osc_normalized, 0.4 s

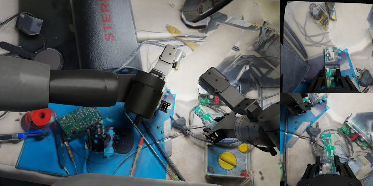R 324 -138 75, 25 27 -93, 72 -69 0, 32. L 390 8 21, 30 -11 -95, -35 -94 0, 25. Camera 105 18 814, 36 4 -93, 10 -100 0

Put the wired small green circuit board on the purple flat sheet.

[0.000, 0.000, 0.000, 0.000, 0.000, 0.000, 1.00, -0.028, 0.008, 0.065, 0.000, 0.003, -0.023, -0.29]
